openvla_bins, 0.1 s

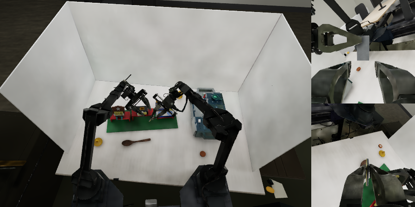R -14 73 901, -68 71 16, -72 -69 2, 5. L -50 46 953, 64 71 -28, -70 70 16, 42. Camera 1059, 1 -57 -82

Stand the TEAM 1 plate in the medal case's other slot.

128 128 128 128 128 128 0 128 128 127 128 128 128 162
